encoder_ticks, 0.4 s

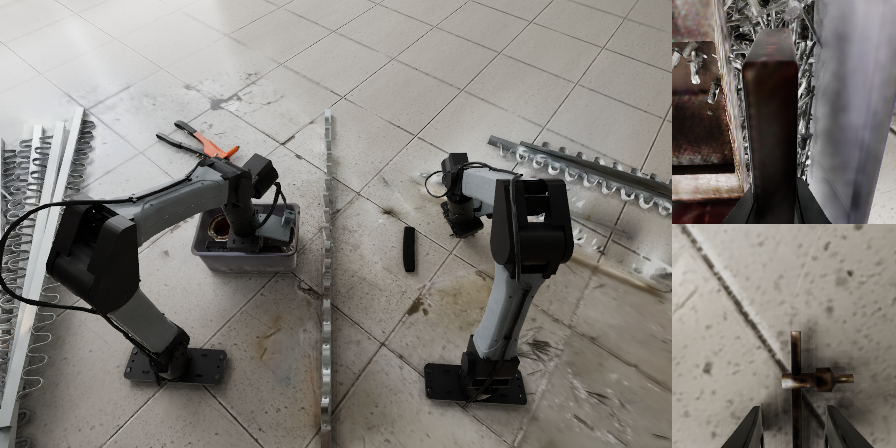R joints 4 114 73 -42 19 73, 381 -335 14, 13 -32 -94, -94 -35 -1, 32. L joints -27 92 66 -62 0 60, 250 179 90, 2 -2 -100, -100 -5 -2, 15. Camera -171 -26 828, 56 2 -83, 6 -100 1
2099,3346,2873,1573,2266,2877,32,1739,3095,2799,1337,2052,2729,15

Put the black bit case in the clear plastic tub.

2099,3349,2868,1574,2261,2878,0,1737,3099,2795,1344,2052,2727,30
